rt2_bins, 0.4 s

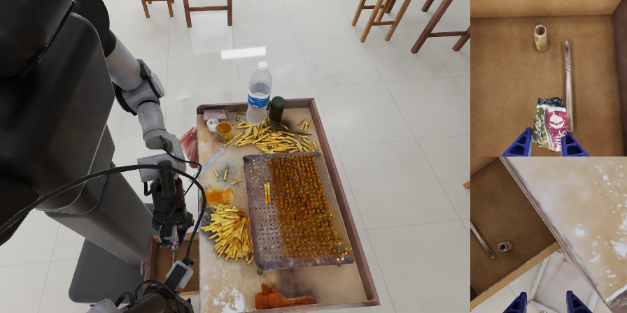R 227 -269 63, 19 37 -91, 89 -46 0, 29. L 169 -114 -42, 5 -57 -82, -100 -8 0, 22. Camera 356 -321 825, -1 53 -85, 100 2 0

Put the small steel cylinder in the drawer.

0 132 123 135 129 127 119 182 128 117 103 127 128 128 255
